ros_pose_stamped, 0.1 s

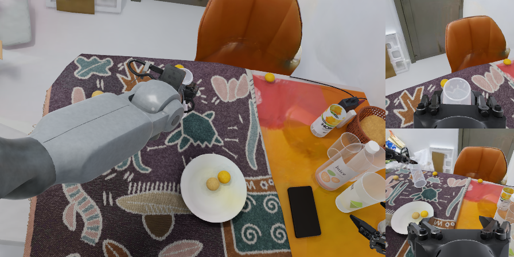R 298 -342 286, 80 19 -57, 24 -97 1, 89. L 701 -20 190, 73 -40 -55, -48 -88 0, 53. Camera 148 203 868, 49 -28 -83, -14 -96 24
right_pose: {position: {x: 0.2976, y: -0.3419, z: 0.2862}, orientation: {x: -0.879, y: -0.110, z: -0.462, w: 0.049}}
right_gripper: {position: 0.0894}
left_pose: {position: {x: 0.7009, y: -0.0198, z: 0.1896}, orientation: {x: 0.853, y: -0.217, z: 0.460, w: 0.116}}
left_gripper: {position: 0.0528}

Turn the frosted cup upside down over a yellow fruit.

left_pose: {position: {x: 0.7037, y: -0.0218, z: 0.1784}, orientation: {x: 0.867, y: -0.229, z: 0.430, w: 0.103}}
left_gripper: {position: 0.0465}
